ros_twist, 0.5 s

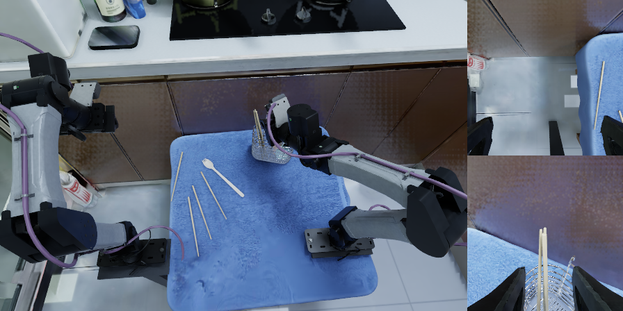R 329 -118 209, 82 40 -41, 45 -89 3, 34. L 274 349 292, 44 0 -90, 0 -100 0, 81. Camera -186 10 840, 53 -2 -85, -6 -100 -1

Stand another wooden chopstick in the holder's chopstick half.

right_twist: {linear: {x: -0.024, y: -0.197, z: 0.064}, angular: {x: -0.06, y: 0.44, z: -0.49}}
right_gripper: {position: 0.035}
left_twist: {linear: {x: 0.001, y: -0.161, z: -0.155}, angular: {x: -0.17, y: 0.43, z: 0.22}}
left_gripper: {position: 0.049}
